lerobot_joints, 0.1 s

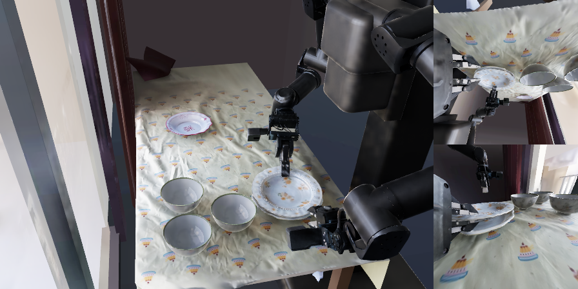R joints 19 -19 29 -104 -84 40 -11, 204 78 51, 23 86 -47, -12 -45 -88, 12. L joints 18 69 -8 -91 75 64 -51, 222 336 106, 0 -85 -52, 0 -52 85, 26. Camera 624 1003 826, -17 -82 -55, -98 20 0
{"right_j1.pos": 19.2, "right_j2.pos": -19.2, "right_j3.pos": 29.5, "right_j4.pos": -104.3, "right_j5.pos": -84.3, "right_j6.pos": 40.5, "right_j7.pos": -11.0, "right_grip.pos": 11, "left_j1.pos": 18.3, "left_j2.pos": 68.9, "left_j3.pos": -7.6, "left_j4.pos": -90.9, "left_j5.pos": 75.4, "left_j6.pos": 63.5, "left_j7.pos": -51.1, "left_grip.pos": 25}

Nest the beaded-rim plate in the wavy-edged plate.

{"right_j1.pos": 19.1, "right_j2.pos": -19.3, "right_j3.pos": 29.7, "right_j4.pos": -103.6, "right_j5.pos": -83.7, "right_j6.pos": 40.3, "right_j7.pos": -10.1, "right_grip.pos": 0, "left_j1.pos": 18.3, "left_j2.pos": 68.9, "left_j3.pos": -7.6, "left_j4.pos": -90.9, "left_j5.pos": 75.4, "left_j6.pos": 63.5, "left_j7.pos": -51.1, "left_grip.pos": 26}
